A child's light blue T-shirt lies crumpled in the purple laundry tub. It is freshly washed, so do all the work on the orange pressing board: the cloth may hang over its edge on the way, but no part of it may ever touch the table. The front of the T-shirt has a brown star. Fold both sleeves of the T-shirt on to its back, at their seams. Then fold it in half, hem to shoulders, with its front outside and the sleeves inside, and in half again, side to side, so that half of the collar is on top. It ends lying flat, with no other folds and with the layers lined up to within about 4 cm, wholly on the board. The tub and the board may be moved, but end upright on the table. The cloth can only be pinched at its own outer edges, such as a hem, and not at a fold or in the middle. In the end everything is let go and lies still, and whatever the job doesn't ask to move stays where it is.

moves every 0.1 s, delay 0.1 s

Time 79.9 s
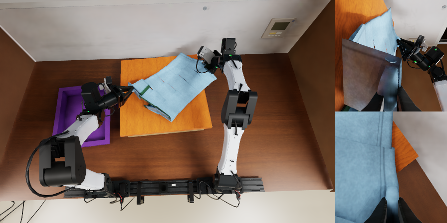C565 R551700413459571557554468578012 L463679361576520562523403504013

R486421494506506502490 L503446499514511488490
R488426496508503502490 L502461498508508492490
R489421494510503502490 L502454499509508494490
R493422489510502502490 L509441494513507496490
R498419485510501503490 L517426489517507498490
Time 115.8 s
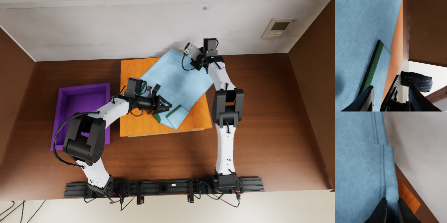C565 R536702422467565568558457569012 L504694340592539498539408498035

R486467483509497492490 L499437511519494505500
R480452477512497490490 L499440511520489510500
R478446475509498493490 L491453515520487512500
R480446477506499497490 L485464519519487512500
R485456478 L481477520516488512500
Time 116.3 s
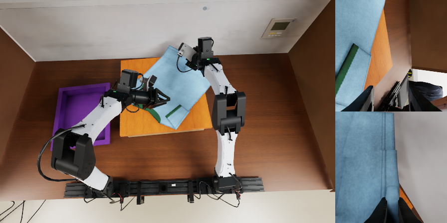C565 R527686414468560573550445567012 L501679342587547513548413489035

R488465478497501501490 L473483524515488513500
R489467479494502503490 L465480528517488513500
R486459482496502506490 L459475531519488513500
R482449482500502507490 L458474531520489514500
R480446479501502507490 L460474530519490514500
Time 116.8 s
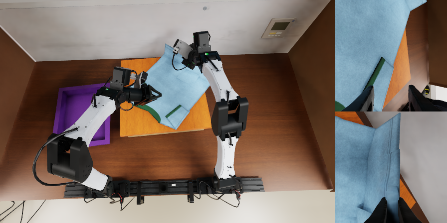C565 R522677405468567567551453572012 L489681349576559528563423490035

R479448477501502506490 L460475529518490514500
R478453475505502503490 L461476527517490515500
R478459473508502500490 L463477526516490516500
R479466470508503498490 L464477525516490516500
R479475469510503495490 L463478526516490516500
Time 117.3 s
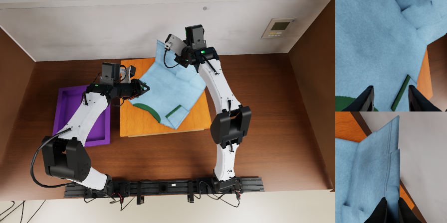C565 R513662395465564569551451571012 L477680357564565541574434491035

R480483469511504493490 L461479525515489517500
R483488469511504491490 L462479524514489517500
R483494469511504490490 L461480525513489518500
R484498469513504490490 L459481526512489518500
R485502469513504489490 L458482526511489518500
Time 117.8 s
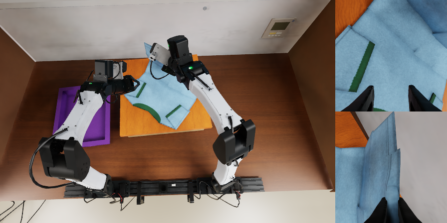C565 R500655381470554579545435561011 L463679365545571555586450495035

R486509469511504489490 L457486527510489518500
R487513470511505489490 L456491527508488518500
R488515470511505489490 L455493527507488518500
R489520471509505491490 L454492528507488519500
R490522473508505492490 L453491529507488519500
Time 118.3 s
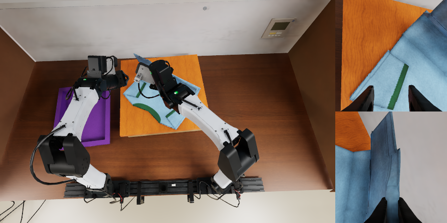C565 R489660367475545586536422551011 L449680373525574563594466504035

R491524474506505493490 L453490528507488519500
R492528476505504494490 L456489526507490517500
R493530477504504496490 L461488523507491516500
R494531479503504497490 L465487522506492514500
R494533480502504498490 L475486517506494511500
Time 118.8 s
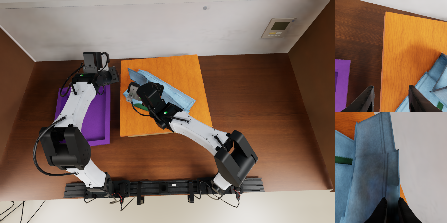C565 R482670358478541589531417546011 L437682380507575566597480512035

R495534484501504499490 L482485512505496508500
R496536487500505499490 L488484509505497506500
R497536490499504498490 L490484509505497505500
R499531493498504498490 L491484509505497505500
R501528495498504498490 L491484509505498505500
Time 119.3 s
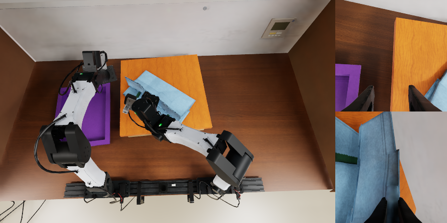C565 R478679351479539590531415544011 L433682382502574567598485515035

R501524496499503499490 L493487507504498504500
R501526496498503499490 L495492504502499503500
R501526496498503499490 L497497502
R500524496498503499490
R501523496498502499490
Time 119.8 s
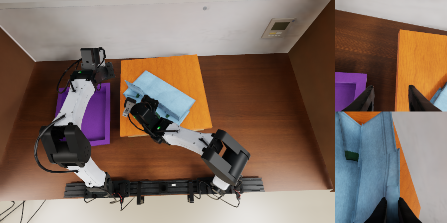C565 R477683350480538590532415543011 L431678384498572570598488516035

R501523496
R501522497
R501520497499502498490
R502518498499502498490
R503516498499503498490
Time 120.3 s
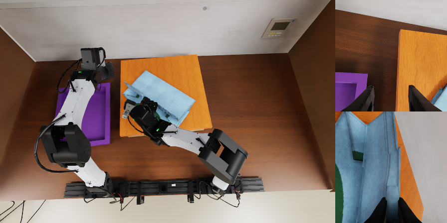C565 R476685349479538590532416543011 L431678384498572570598488516035

R504516499498502498490
R503516499498502499490
R503516499
R503513499
R502507499
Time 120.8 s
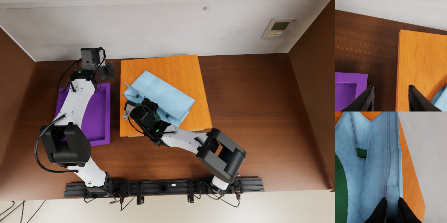C565 R477688349481539590531416544011 L431678384498572570598488516035

R501502500
hold
hold
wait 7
R498502497502500498490
R496504495504500497490
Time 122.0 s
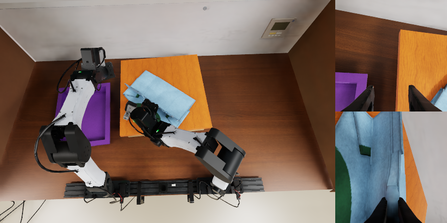C565 R477689349482539590532416543011 L431678384498572570598488516035

R497504495504500496490
R499503496504500494490
R499502496505500494490
R498502495506500493490
R497504494506500493490
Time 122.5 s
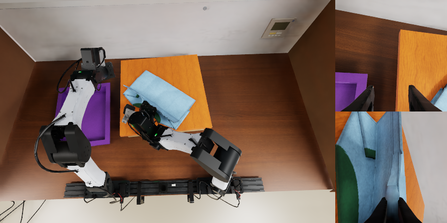C565 R475691347482534592530413538011 L431678384498572570598488516035

R499502497504501494490
R501500499502501495490
R502497501502501497490
R502497501
R501497501
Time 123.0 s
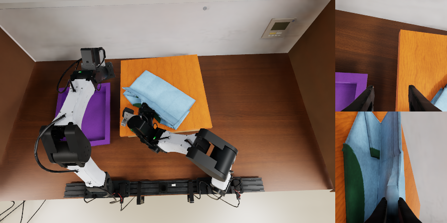C565 R474692346484532593527410535011 L431678384498572570598488516035

R501498500
hold
hold
hold
hold
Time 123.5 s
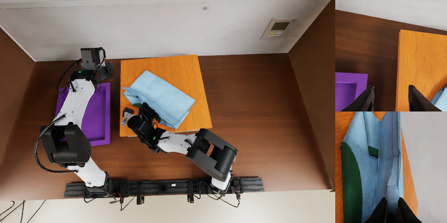C565 R475692346485532594525410535011 L431678384498572570598488516035

hold
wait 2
R501497495500500500524
R502496490500500500524
R504490484500500500518
R505482480
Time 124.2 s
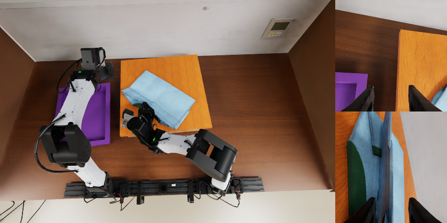C565 R475693344485533593522409536034 L431678384498572570598488516035

R505464480501503504500
R504453481502506506500
R502451487503508508500
R501442492504514511500
R506438495504520511500
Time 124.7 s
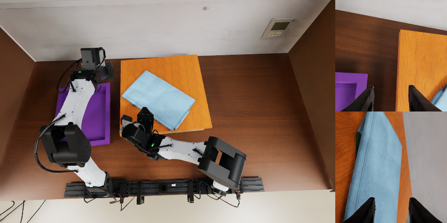C565 R476686335490536593516409538034 L431678384498572570598488516035

R505447498505517513500
R516458506507516516500
R532476511505516511500
R540480513504516508500
R546478516504515509500 L508501497500502500500
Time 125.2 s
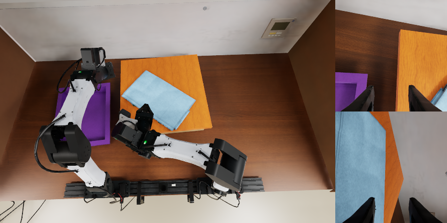C565 R481675334505534594524408532034 L431678384498572570598488516035

R550480517504514508500 L516501494501504500500
R552485515503513505500 L523502491500505500500
R537489510502509504500 L520503490500505500500
R536491509502508503500 L531500486501507500500
R539492511501509503500 L539498482502509500500
